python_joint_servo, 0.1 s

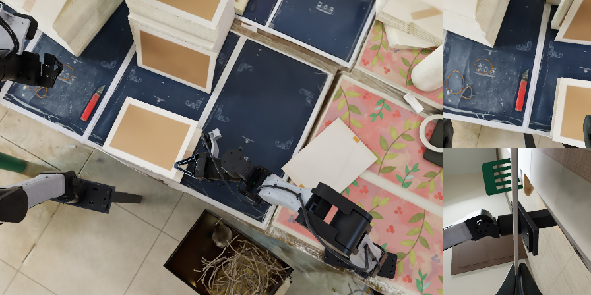R joints 68 126 63 47 -27 86, 135 131 91, -10 97 -24, -4 -24 -97, 2. L joints 14 76 98 -85 6 12, 269 462 312, 46 0 -89, -1 -100 0, 98. Camera 50 -6 1062, 16 4 -99, 22 -97 0
right.servo_j([1.195, 2.193, 1.107, 0.817, -0.467, 1.508])
right.gripper.move(0.002)
left.servo_j([0.237, 1.334, 1.708, -1.482, 0.107, 0.218])
left.gripper.move(0.098)

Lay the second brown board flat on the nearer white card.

right.servo_j([1.189, 2.237, 1.116, 0.796, -0.479, 1.492])
right.gripper.move(0.000)
